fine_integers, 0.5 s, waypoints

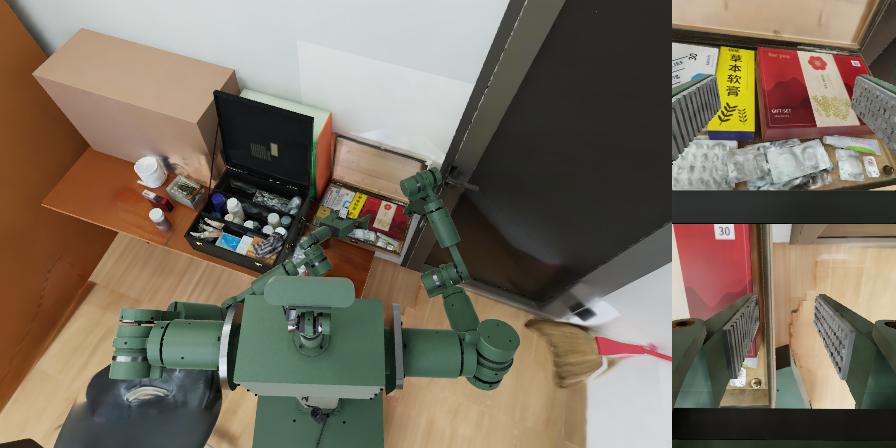R 563 -347 83, 8 -3 -100, -32 -95 0, 41. L 572 -125 121, 66 -50 -56, -45 -86 23, 85. Camera -178 -44 1395, 48 0 -88, 3 -100 2
56271,-34748,8308,30810,-5127,1359,4056,57195,-12496,12113,24183,-4355,11631,8520

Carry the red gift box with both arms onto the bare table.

56520,-34762,7948,30807,-5111,1336,3996,57542,-16645,8270,24089,-4297,11710,8520
